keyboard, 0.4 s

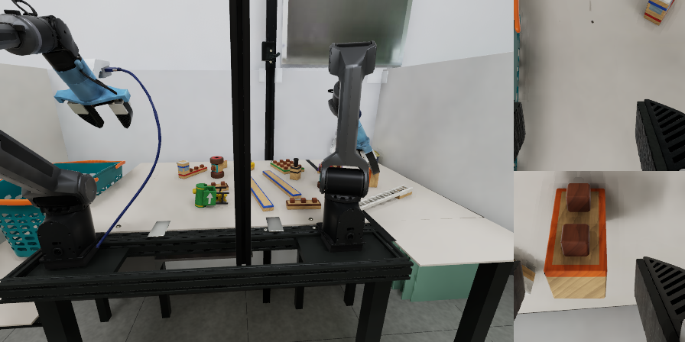R 394 251 822, 50 87 -7, 11 1 99, 60. L -387 83 681, 1 75 66, 100 -1 -1, 59. Camera 318, 0 31 95, 100 0 0

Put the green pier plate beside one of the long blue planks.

R> x1
